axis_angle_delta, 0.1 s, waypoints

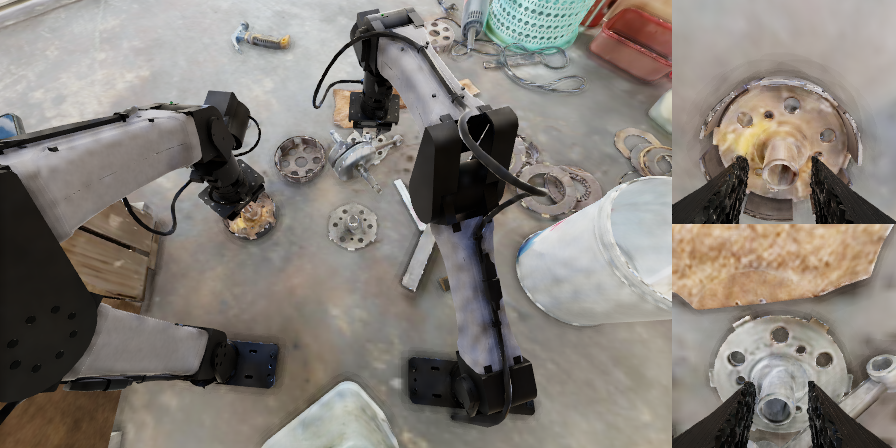R 504 -29 43, 13 4 -99, 1 -100 -4, 34. L 291 224 50, 6 11 -99, 82 -57 -2, 42. Camera 57 -4 554, 38 6 -92, 8 -100 -3

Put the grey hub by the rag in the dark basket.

right position: 0.1 -0.2 0.1; rotation: -0.01 0.00 -1.00 12.4; gripper: 3.3
left position: -1.1 1.2 4.2; rotation: 0.88 -0.34 0.32 0.7; gripper: 4.2
